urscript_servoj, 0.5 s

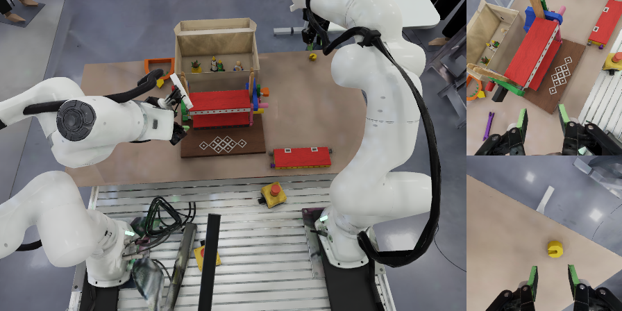R joints -3 47 7 -62 -11 97 -27, 711 -418 76, -20 -12 -97, 56 -83 -1, 49. L joints -62 -60 4 -164 27 136 -12, 238 110 277, 47 -34 -82, -80 -55 -24, 48. Camera -193 -21 939, 43 -2 -90, -7 -100 -1
servoj([-0.0522, 0.8160, 0.1200, -1.0781, -0.1833, 1.6993, -0.4684]) # right
rq_move(105) # right
servoj([-1.0764, -1.0438, 0.0629, -2.8651, 0.4763, 2.3783, -0.2024]) # left
rq_move(109) # left

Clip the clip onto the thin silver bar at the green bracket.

servoj([-0.0321, 0.8972, 0.1075, -0.9387, -0.1926, 1.6311, -0.4629]) # right
rq_move(107) # right
servoj([-1.0809, -1.0436, 0.0646, -2.8631, 0.4773, 2.3727, -0.2045]) # left
